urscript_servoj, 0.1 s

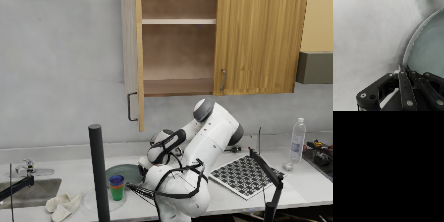R joints 109 -53 -127 -124 -48 160 53, 594 -63 27, 28 33 -90, 59 69 43, 5. Camera -786 341 907, 88 -35 -32, -36 -93 0
servoj([1.9037, -0.9261, -2.2092, -2.1579, -0.8321, 2.7897, 0.9183])
rq_move(240)

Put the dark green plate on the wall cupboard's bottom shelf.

servoj([1.8658, -0.9146, -2.1773, -2.1699, -0.8162, 2.7694, 0.8982])
rq_move(255)
